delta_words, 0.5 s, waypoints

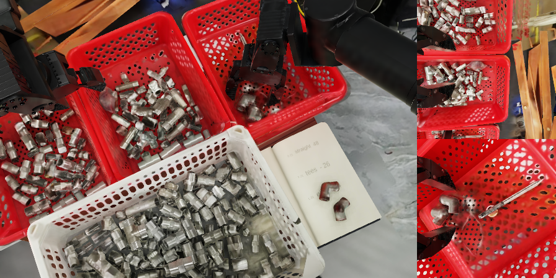R 96 781 371, -5 100 -6, 98 4 -19, 45. L -228 621 306, 7 94 32, 89 -21 40, 31. Camera 806, 0 94 33, 100 0 0

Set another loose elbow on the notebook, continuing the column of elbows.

R left 1 down 4 tipaway 0 close 4 L right 0 open 1
